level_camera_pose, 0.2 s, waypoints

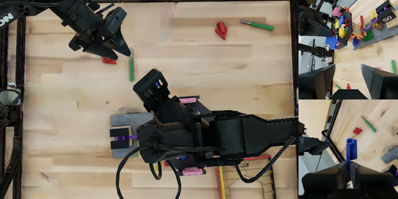R -23 610 45, -54 70 47, 41 71 -58, 5. L -88 622 136, 64 54 -54, -64 77 0, 50. Camera 870, -3 100 5, 100 3 0
R494652261446570547541571442005 L478655284564554446436577500050

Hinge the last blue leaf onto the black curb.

R501649257441567546522568430000
